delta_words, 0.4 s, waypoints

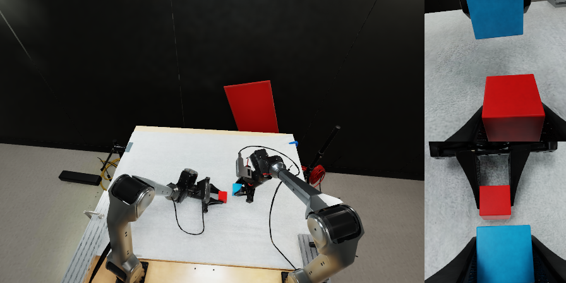R 125 794 422, -55 84 2, 6 1 100, 37. L 57 866 420, 93 36 -5, -6 2 -100, 37. Camera 880, 2 76 65, 100 -3 0

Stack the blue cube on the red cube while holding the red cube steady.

R left 19 down 1 near 2 tipaway 0 close 12 L tipaway 0 close 12
